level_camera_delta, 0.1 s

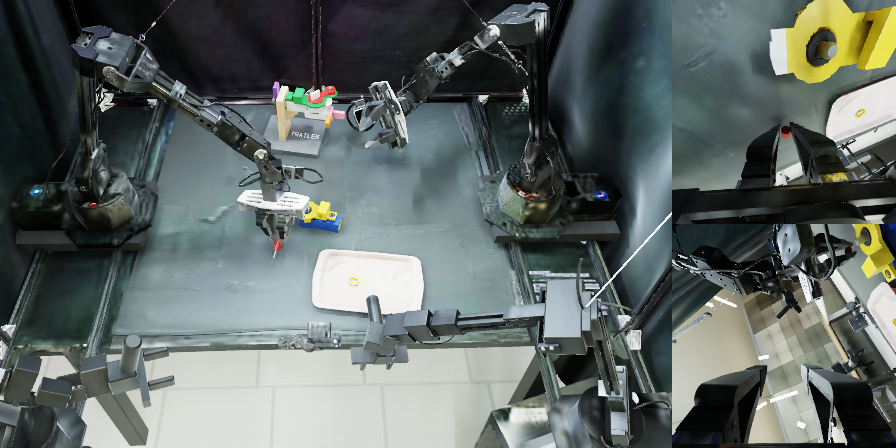R 71 817 943, -60 -6 -80, 37 86 -34, 31. L -118 978 794, 13 96 -25, 92 -21 -32, 12. Camera 1017, 0 76 65, 100 0 0

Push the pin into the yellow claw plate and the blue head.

R500500500500500500501 L515488502513514484488
